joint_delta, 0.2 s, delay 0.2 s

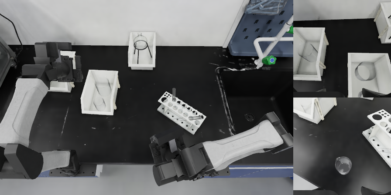R joints 106 60 47 -66 47 78, 42 -100 111, 66 33 -67, 42 -91 -4, 74. L joints -1 73 74 -45 0 1, 334 287 209, 72 -2 -70, -3 -100 -1, 73. Camera -141 -31 827, 52 0 -86, 0 -100 0

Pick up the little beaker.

R523523481494508535500
